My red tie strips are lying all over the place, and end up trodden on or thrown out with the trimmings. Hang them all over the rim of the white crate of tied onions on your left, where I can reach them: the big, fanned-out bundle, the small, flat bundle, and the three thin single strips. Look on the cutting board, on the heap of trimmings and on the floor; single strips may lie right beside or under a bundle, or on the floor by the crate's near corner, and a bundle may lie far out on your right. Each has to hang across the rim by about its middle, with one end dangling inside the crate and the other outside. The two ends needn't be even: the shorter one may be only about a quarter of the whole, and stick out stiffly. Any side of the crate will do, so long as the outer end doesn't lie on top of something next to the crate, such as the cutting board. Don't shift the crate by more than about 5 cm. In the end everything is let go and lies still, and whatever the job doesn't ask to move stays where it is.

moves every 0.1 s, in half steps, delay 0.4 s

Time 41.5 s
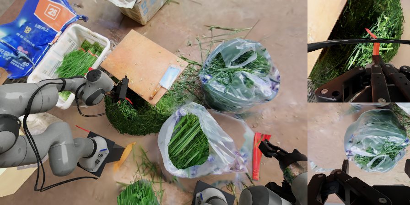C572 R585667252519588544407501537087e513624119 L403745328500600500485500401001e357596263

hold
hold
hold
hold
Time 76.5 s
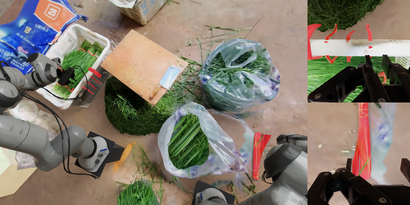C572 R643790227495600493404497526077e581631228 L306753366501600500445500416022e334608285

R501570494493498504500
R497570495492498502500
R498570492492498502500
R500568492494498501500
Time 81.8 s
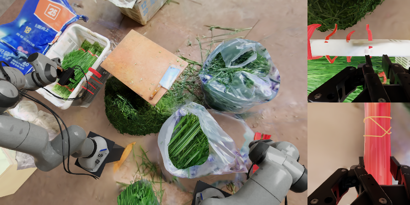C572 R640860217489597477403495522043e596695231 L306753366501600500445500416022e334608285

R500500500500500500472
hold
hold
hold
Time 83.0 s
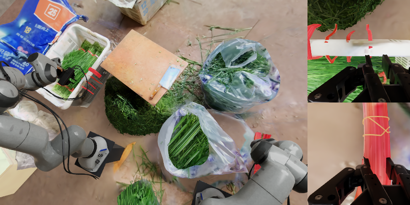C572 R640853219490597477403495522028e596688233 L306753366501600500445500416022e334608285

R497386515505500497490e485386485
R498386511507500496490
R497386515508500498490
R495386517506500499490
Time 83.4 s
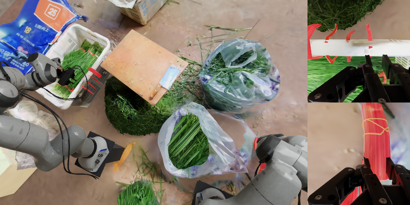C572 R641829223490597477403495522028e593666235 L306753366501600500445500416022e334608285

R495384515503500497490
R495386515505500497490
R493386516505500497490
R497386515506500499490
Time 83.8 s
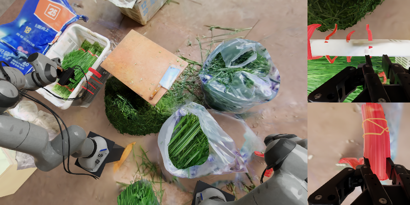C572 R642808226492598482403496522028e589646232 L306753366501600500445500416022e334608285

R497384515505500497490
R495386517505500497490
R495386513505500497490
R497386515506502499490e452434420
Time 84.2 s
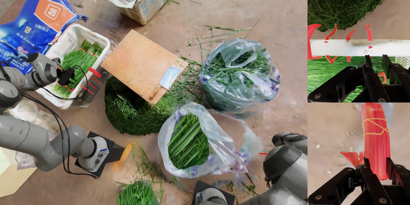C572 R641782231494599487402497522028e577624224 L306753366501600500445500416022e334608285

R497384515506502499490
R492384518505500497490
R483388524505500497490
R468396531505500497490
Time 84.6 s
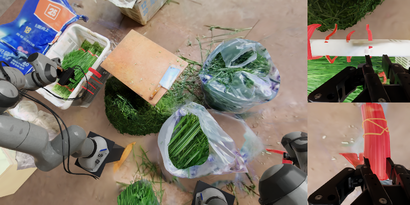C572 R641758234496600492402498522028e566609212 L306753366501600500445500416022e334608285

R460398531505500497490
R444406536506492499490
R433416541504482501490
R459456527502488502490
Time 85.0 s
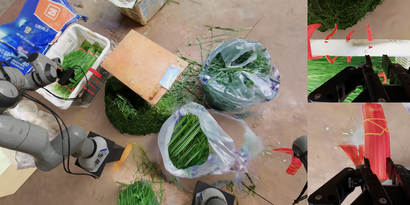C572 R639734239499600497402499522028e557599192 L306753366501600500445500416022e334608285

R490488508
R507508496
R503502503
R499498506
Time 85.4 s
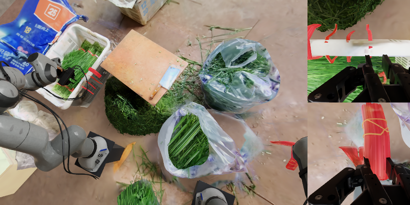C572 R628716246499600501401499515028e551596173 L306753366501600500445500416022e334608285

hold
hold
hold
hold
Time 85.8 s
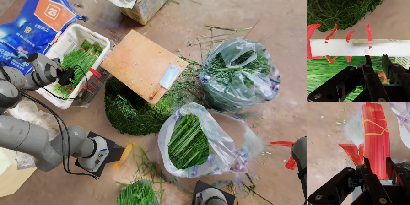C572 R627716247499600501401499514028e550596172 L306753366501600500445500416022e334608285

R476490513500494500490 L525490495497500497500
R450482525500486500490 L553478489494498491500
R433474533500484498490 L570466485493498487509
R438476527500486498490 L566464482493498487509
R444478526500486498490 L562472483493498487506
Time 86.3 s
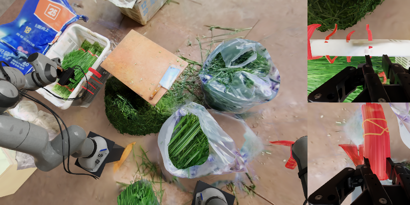C572 R628715247499600501401499514028e550596173 L306753366501600500445500416022e334608285

R441478529500486500490 L564474484493498485505
R439478529500484500490 L564470484493498485505
R440480527500484500490 L562470483493498487505
R440480527500486498490 L562470483494498489505
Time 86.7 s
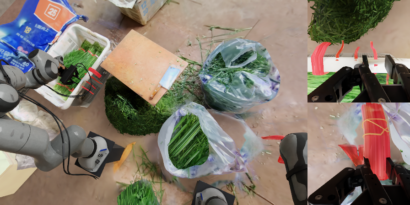C572 R616711253499600501400499504028e548596168 L318748364508600495446500416031e339605282

R438482527500486500490 L566472484493498487505
R437482530500484500490 L564470484493498487500
R439484529500484500490 L564470484495498487505
R439484529500486500490 L564472484495498487505
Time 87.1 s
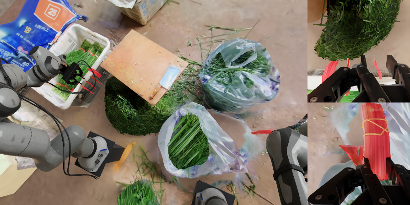C572 R603707261499600501400499490028e546596164 L333742361519598489447501415037e344602278

R438484527500486500490 L564472482493498487500
R439484529500486500490 L562472485493498487505
R439486529500484500490 L562470485493498487505
R439486529500484500490 L564470484494498489500
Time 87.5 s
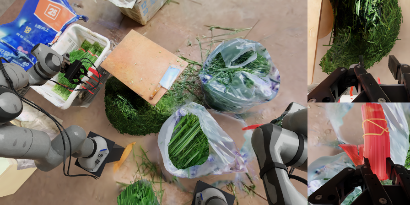C572 R590703267499600501402499478028e545596163 L346736358529595485449502414045e349600275

R439490529500484500490 L564470484494498489505
R439492529500486500490 L564472484493498487505
R439492529500486498490 L562472485493498487500
R439492529500486498490 L562472485493498487505
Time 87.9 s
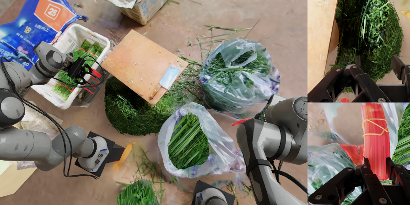C572 R576700274499600501406499467028e545596164 L360730355538590480450502414052e353599272

R437492530500484500490 L565470486494496489505
R439496529500484500490 L564470484494496489500
R439496529500486500490 L562472485494498489505
R437496530500486500490 L564472482494498489505
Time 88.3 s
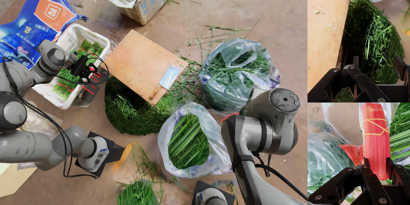C572 R563699280500600501410500456028e544596166 L373724352546585476451502413058e356598270

R439496531500484500490 L563474487496498489500
R439498531498484500490 L562472485496498491500
R439500529498486500490 L562474483494498491500
R437500530500486498490 L564474482494498491500
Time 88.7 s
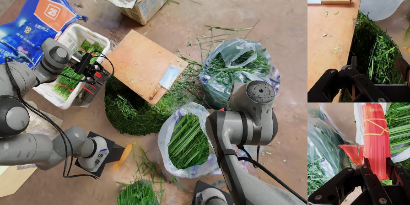C572 R550698286499600501416500446028e543595171 L387718349554580473452502412065e360597268

R439502529500484498490 L564474484494498491508
R437502530500484500490 L562476485496496491508
R439504531500486500490 L562476483496496491505
R439502529500486500490 L563478480494498489504
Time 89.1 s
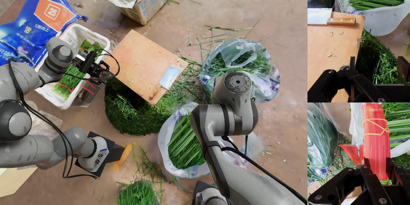C572 R536698292499600500423499436028e541595178 L400713346560574470453502412067e363597265

R437502530500484500490 L565478480494498489500
R439502531500484500490 L564478484494498489505
R439504531500486500490 L564480482494498489506
R437502530500486500490 L565482480493496487506
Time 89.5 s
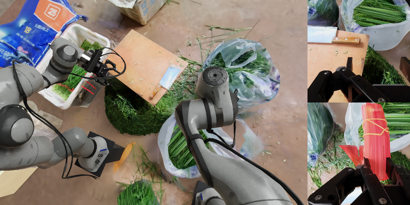C572 R523698298500600500431500428028e538596185 L413708342566568468455502411075e365597263

R436502528500484500490 L564482482493496487506
R439502529500484500490 L563488478491496486500
R441502529500486500490 L565488478490498484500
R445502528500488500490 L561494481490498484500
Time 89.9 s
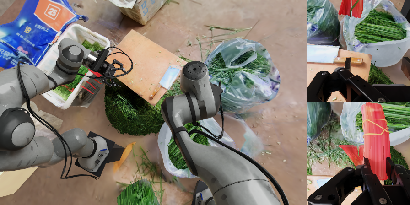C572 R511699304500600500439500421028e535597191 L425703339571562465455501411079e367597262

R463500518500492500490 L538496488496498491500
R472500514500492500490 L529500490497498495500
R476498513500492500490 L528502488496498493500
R470500514500494498490 L532504485496498493500
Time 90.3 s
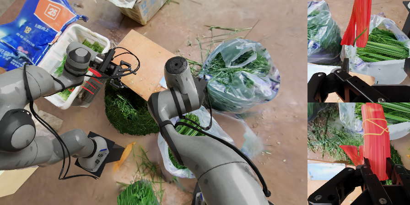C572 R496700310499600500449500414028e531599199 L441700334579550463457500410085e368597263

R476500513500496498490 L523504493497498495500
R486500511500496498490 L517502494497498497500
R489498506 L515502493497498497500
R489500506500496500490 L513504495497498497500
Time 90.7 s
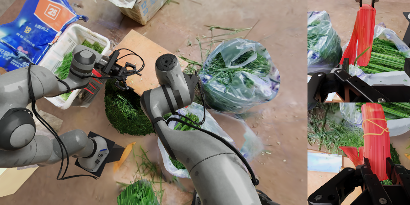C572 R490700313499600500454500411028e529600203 L447699332581544462458500409085e367597265

R489498506 L513504495499498496500
R490498508502498500490 L515504495
R489500506500498500490 L513504493499498496500
R493500504 L507504496
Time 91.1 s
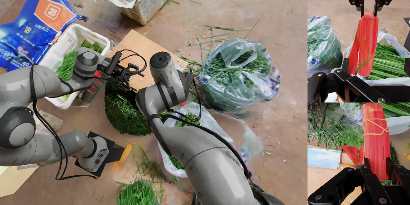C572 R486701315500600499457499410028e527602206 L451699330583540462458500409085e367597266

L500504500
R502498502
hold
hold
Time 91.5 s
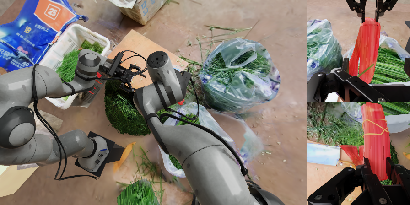C572 R483701316499600499459499409028e526602208 L454699329585537462459500409085e367598267

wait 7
L525510491497500495500
L547520482494500489500
L567530478493500485500
L564530482495500485500
L556520486495500487500
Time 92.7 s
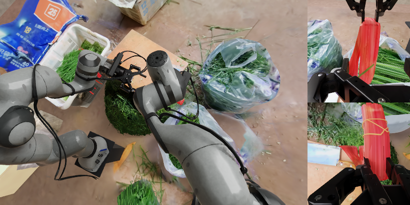C572 R483701316500600499459499409028e526603208 L454700329585536462459500409085e367598268

L548516486496498491500
L540510487
L536508488
L531506491499500496500
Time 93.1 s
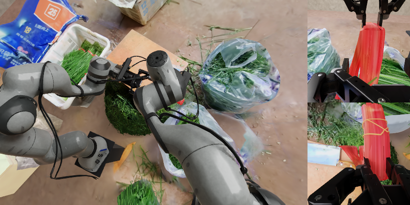C572 R483701316500600499459499409028e526603208 L466705324588526460459499409085e365601278

L518504498
L513504501
L514502499
L519500494
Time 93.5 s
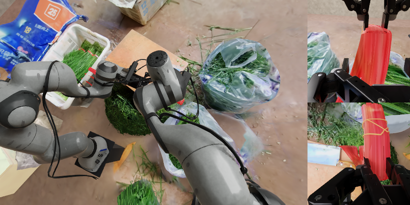C572 R483701316500600499459499409028e526603208 L474707321589524460459499409085e365603283

L517502494
L512502499
L512502499
L514500499
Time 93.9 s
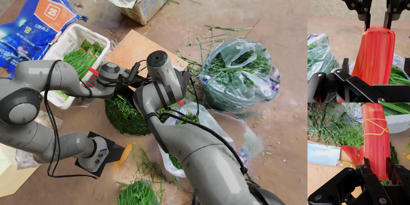C572 R483701316500600499459499409028e526603208 L477708320589522460459499409085e365605286

L512500498
L506500501500500500460
L502498502500500500460
L502498502500500500460
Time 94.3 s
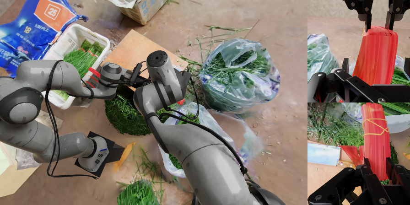C572 R483701316500600499459499409028e526603208 L479709319589522460459499409085e366605287

L502498502500500500460
L502498502500500500460
L500498502500500498460
L500500502500500498460
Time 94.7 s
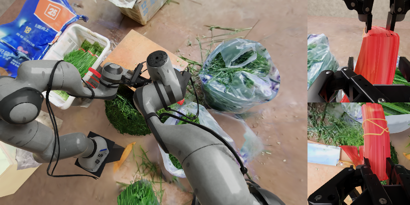C572 R483701316500600499459499409028e526603208 L480709319589523460459499409067e366605287

L500500502500500498462
L500500502500500500463
L500498502500500500463
hold
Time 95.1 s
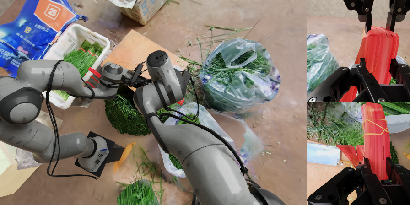C572 R483701316500600500459499409028e526603208 L480709319589522460459499409038e366605287

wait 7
R500500498500500500540
R500500498500500500540
R500500498500500500540
R502500502502500500540 L499502496
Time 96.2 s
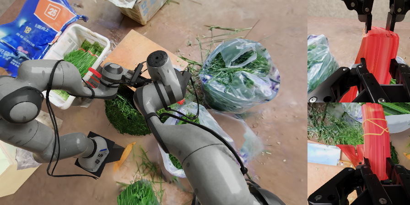C572 R483701316500600500459500409028e526603208 L480709319589522460459499409038e366605288

R503498503502500500540 L499504494
R503498505502500500531 L499504494
R503500503500500500521 L499502496
R500500502500500500512
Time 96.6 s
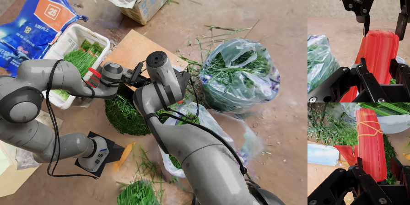C572 R483701316500600499459499409052e526603208 L480708320589522460459499409038e366605288

hold
hold
hold
hold
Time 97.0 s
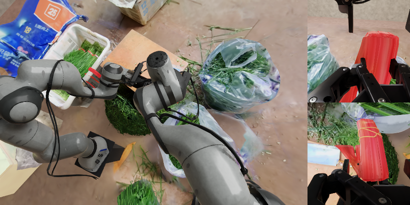C572 R483701316500600500459499409085e526602208 L480709319589522460459499409038e366605288

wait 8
R525494491 L474494512506500509490
R549488479 L448488525510500516490
R562486473 L431480531511502522490
R551486473 L434482524510504520490
R540492477 L436488526510504520490
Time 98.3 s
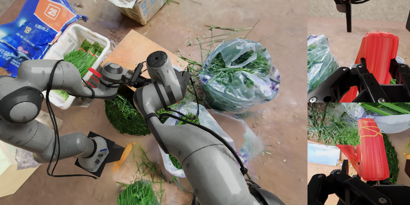C572 R484701316500600499459499409088e526602207 L479709319589523460459500409037e366605286

R545492480 L434488526508502521490
R548490477 L434490524508502521490
R544490478 L433492522510502520490
R542492477 L431494521510504520490
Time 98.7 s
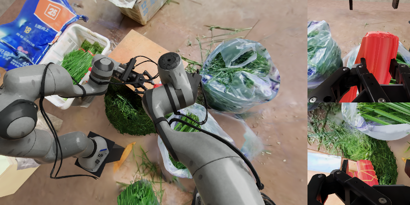C572 R494698311500600499459499409088e530599201 L467706325584539461458502409037e367600274

R544492478 L431496521510504520490
R548490477 L433498522508502521490
R548490477 L431500523508502521490
R546490476 L431500521510502520490
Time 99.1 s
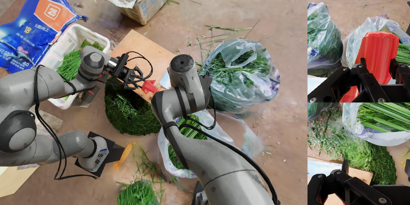C572 R504696307500600499459499409088e533598195 L453704331576553464456502410037e369597264

R544490476 L430500519510502520490
R526494486 L430504517510502520490
R509498494 L430508515510502520490
L430508517510502520490
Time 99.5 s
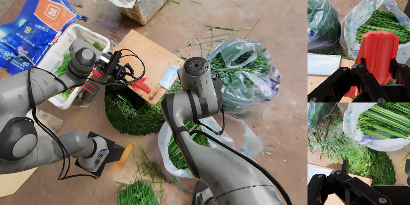C572 R513694303500600499459499409088e536596190 L439704335567567467454503411037e371596258

L430510517510502520490
L430508517510502520490
L428510517510502520490
L428510517510502520490
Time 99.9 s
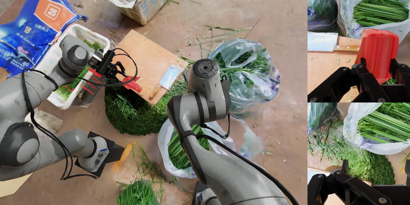C572 R517693301500600499459499409088e537596186 L426705339558577471452503412037e372596253

L428510517510502520490
L428510517510502520490
L430508515510502520490
L430508515510502520490
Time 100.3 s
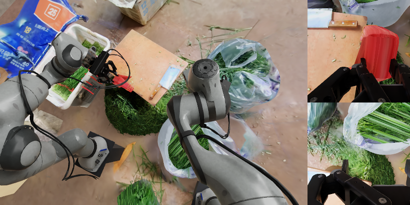C572 R517693301500600499459499409088e537596186 L410706343544587477450503413037e374596249

L430510515512502520490
L429510513512502520490
L427510511510502520490
L426508509510502520490
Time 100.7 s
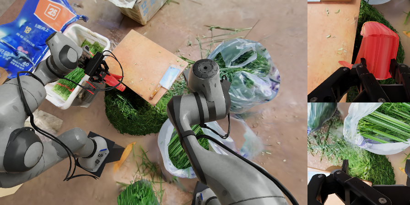C572 R517693301500600500459499409088e537596186 L395708346530594484449502414037e375597247

L427510511510502520490
L428512507513504522490
L428510507511504522490
L429510505507502513490
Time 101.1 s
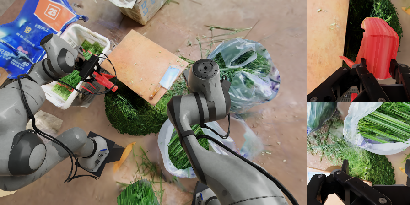C572 R517693301500600500459499409088e537596186 L380710349516598491447501415037e378597244

L427510505503500505490
L426512506503500503490
L427512505
L433512502
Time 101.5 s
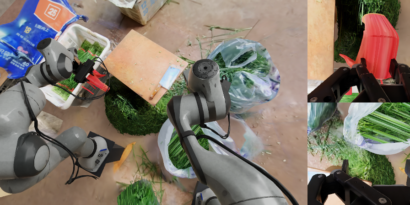C572 R517693301500600500459499409088e537596186 L366712350502600498445500416037e379598243

L429510501
L429512501
L429512501
L431510500
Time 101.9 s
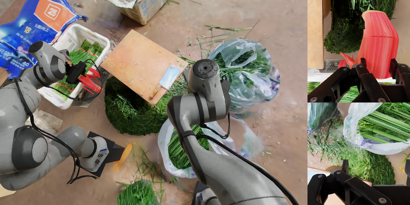C572 R517693301500600500459499409088e537596186 L351714350500600500445500416037e377597246

L428512499
L430512497
L429512495
L429510495
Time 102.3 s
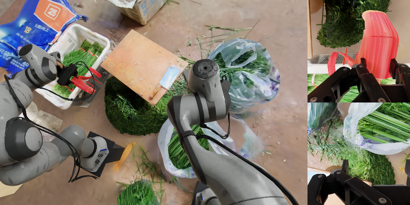C572 R517693301500600500459499409088e537596186 L336716350500600500445500416037e373596250

L430510497
L430512497
L430514497
L429512495
